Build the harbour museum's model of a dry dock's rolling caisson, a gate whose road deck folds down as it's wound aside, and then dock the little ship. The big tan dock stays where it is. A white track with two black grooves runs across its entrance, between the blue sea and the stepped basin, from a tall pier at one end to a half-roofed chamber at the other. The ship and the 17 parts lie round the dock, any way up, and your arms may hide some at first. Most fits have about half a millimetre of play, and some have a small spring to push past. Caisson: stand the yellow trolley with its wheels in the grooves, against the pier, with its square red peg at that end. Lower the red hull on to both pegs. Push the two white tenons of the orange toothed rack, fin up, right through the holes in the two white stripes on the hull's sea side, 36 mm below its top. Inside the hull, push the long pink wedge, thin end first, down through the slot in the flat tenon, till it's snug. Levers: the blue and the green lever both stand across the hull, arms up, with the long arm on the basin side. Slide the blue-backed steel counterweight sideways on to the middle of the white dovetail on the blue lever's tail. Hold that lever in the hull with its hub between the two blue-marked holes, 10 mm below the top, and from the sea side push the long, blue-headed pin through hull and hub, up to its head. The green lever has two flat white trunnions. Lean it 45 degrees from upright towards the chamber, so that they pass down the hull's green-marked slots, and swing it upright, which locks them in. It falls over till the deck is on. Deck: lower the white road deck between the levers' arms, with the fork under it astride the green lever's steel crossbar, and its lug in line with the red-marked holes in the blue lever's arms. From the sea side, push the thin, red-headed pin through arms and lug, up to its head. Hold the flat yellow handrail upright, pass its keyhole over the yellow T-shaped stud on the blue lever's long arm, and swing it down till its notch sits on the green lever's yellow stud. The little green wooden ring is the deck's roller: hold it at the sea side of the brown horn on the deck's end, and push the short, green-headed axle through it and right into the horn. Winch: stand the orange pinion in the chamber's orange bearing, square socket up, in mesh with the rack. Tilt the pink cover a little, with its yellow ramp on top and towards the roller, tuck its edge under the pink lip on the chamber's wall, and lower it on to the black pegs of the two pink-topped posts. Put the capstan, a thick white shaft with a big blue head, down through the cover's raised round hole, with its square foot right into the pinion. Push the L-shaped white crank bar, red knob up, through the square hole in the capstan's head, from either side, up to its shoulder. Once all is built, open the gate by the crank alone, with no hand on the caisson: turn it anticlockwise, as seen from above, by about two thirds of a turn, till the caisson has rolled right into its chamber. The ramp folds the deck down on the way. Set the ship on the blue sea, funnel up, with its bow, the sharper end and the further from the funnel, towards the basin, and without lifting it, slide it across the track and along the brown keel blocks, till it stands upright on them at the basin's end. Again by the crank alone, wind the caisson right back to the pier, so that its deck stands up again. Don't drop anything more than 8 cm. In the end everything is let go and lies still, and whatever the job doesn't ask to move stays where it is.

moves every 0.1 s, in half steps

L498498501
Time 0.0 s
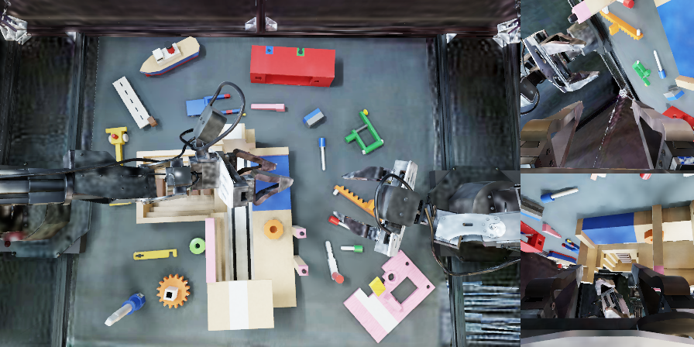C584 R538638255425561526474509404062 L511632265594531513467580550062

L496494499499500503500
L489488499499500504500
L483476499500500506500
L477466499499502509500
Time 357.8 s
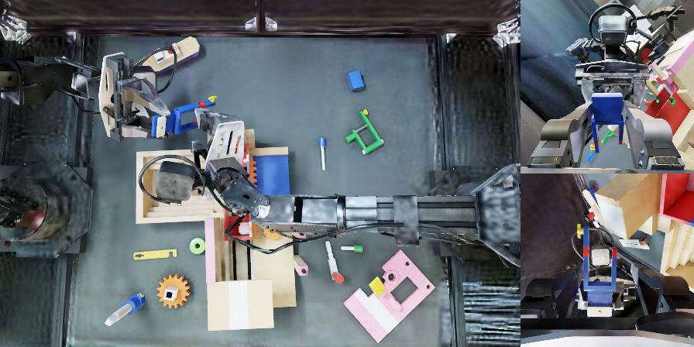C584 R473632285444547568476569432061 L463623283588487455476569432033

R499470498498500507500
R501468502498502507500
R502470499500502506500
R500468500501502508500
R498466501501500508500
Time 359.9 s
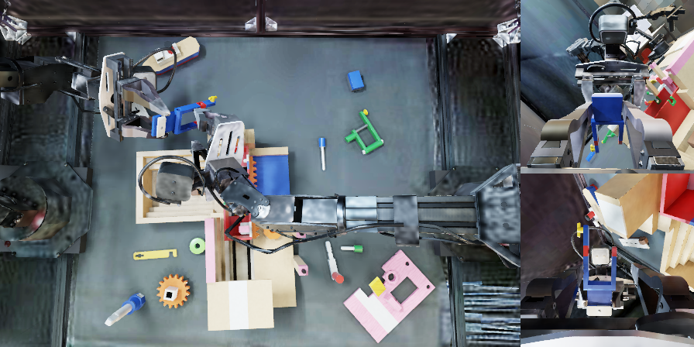C584 R472631285443547568476569432061 L463623283588487455476569432033

R502494499498500501500
R503502501
hold
R503496501
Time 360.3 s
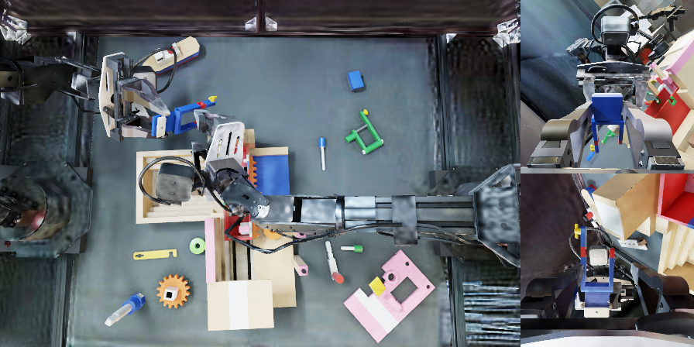C584 R472632285443548567477569432061 L463623283588487455476569432033

R503494501
R503494501
R503492501
R503490501
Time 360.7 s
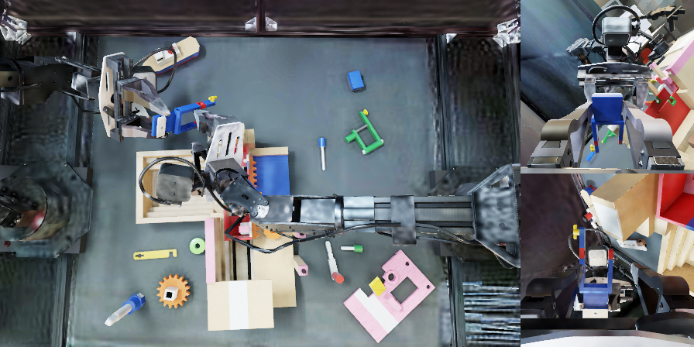C584 R472633285443548567477569432061 L463623283588487455476569432033

R503490501
R503490501
R503490501
R503490501
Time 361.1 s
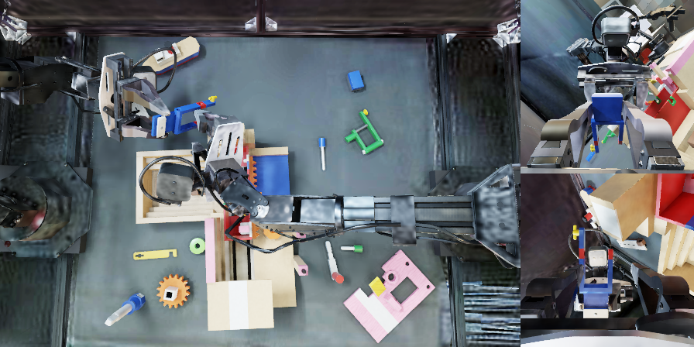C584 R472633285443548567477569431061 L463623283588487455476569432033

R503490501
R503490501
R503492501
R501490502
R501492502
R501488502
R500490500
R500486500
R500480500
R500474500501502504500
R500472500500502506500
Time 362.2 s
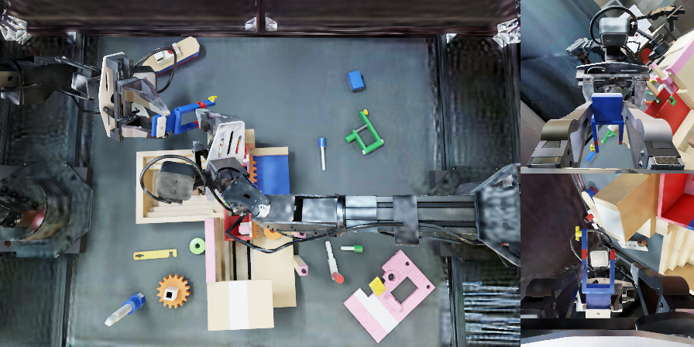C584 R473632285444548568476569432061 L463623283588487455476569432033

R497470499501500508500
R495468497501500508500
R497476497
R497482497
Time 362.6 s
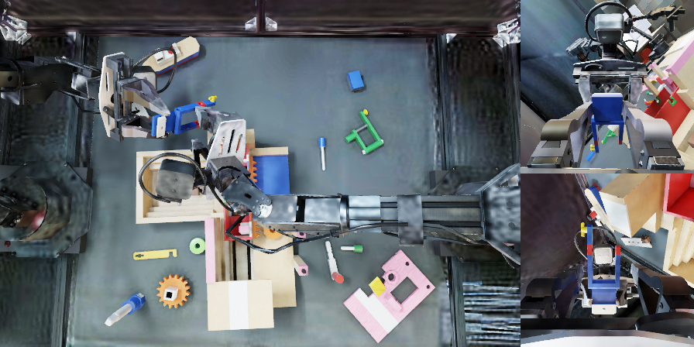C584 R473630285443546568474568432061 L463623283588487455476569432033

R497484497
R497484497
R497484497
R497488497
R497492497
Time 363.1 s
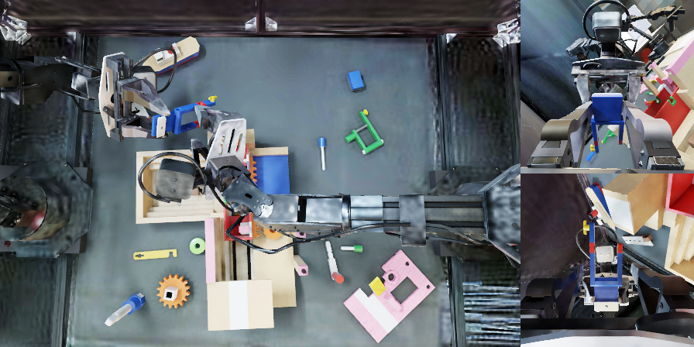C584 R473629285443546568474568432061 L463623283588487455476569432033

R497492499
R496492499
R497494499
R497494499
R497494499
R497494499
R497494499
R497496499
R498496501
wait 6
R495504504
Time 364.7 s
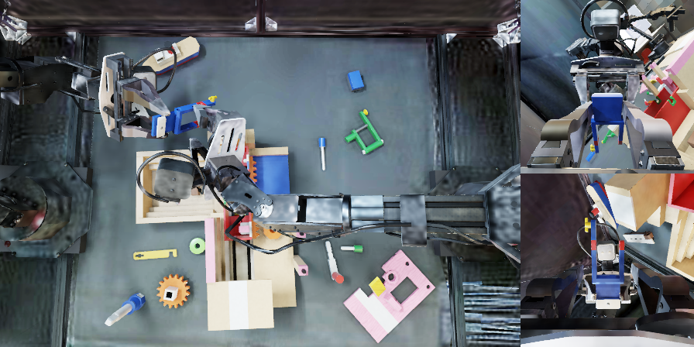C584 R472628285442545568473568432061 L463623283588487455476569432033

R492508507
R491512510
R489518512
R491524518
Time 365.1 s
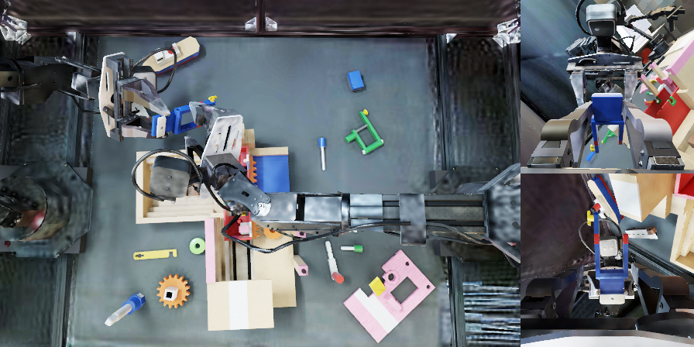C584 R471626286441544568472567432061 L463623283588487455476569432033

R491532516
R491532516
R491532516
R490530514500502494500
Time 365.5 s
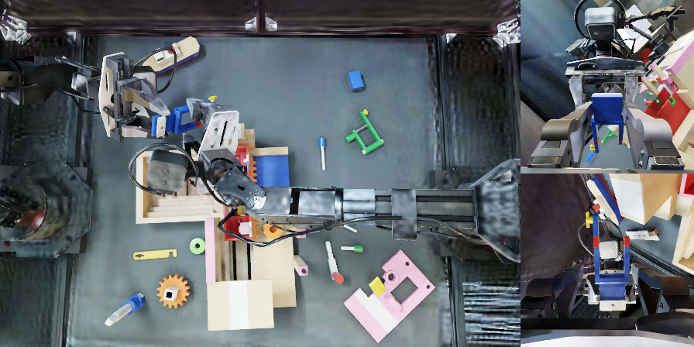C584 R469627288442544568472567432061 L463623283588487455476569432033

R492528513
R494528513
R496528512
R497526509
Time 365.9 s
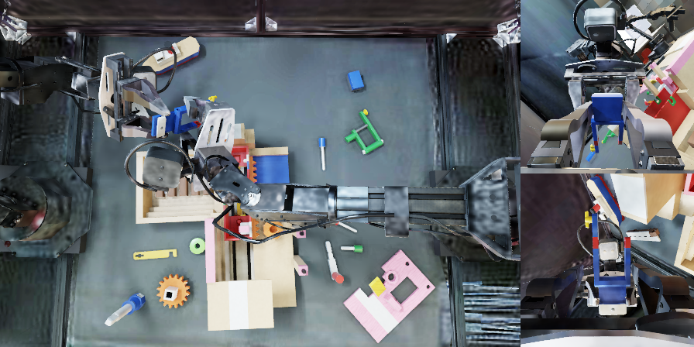C584 R468628289442545568471567432061 L463623283588487455476569432033

R498526507
R499524504
R499524504
R499524504
R499524504
R499524504
R499524504
R501522504
R499524504
R499524504
R501522504
R499524504
R500530506
R503534508500500494500
R503536508500500494500
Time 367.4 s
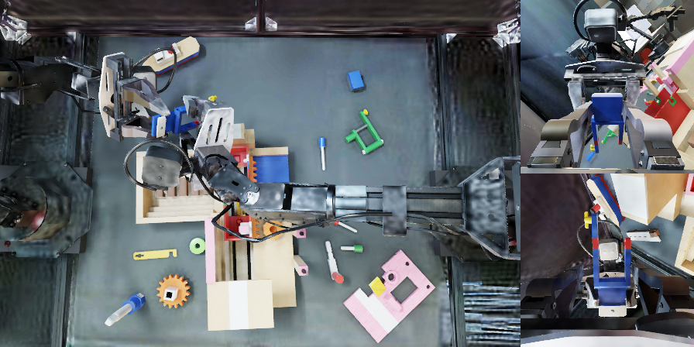C584 R468628289442545568472568432061 L463623283588487455476569432033

R503534508500502494500
R504532505500502494500
R504530505498500494500
R503528503
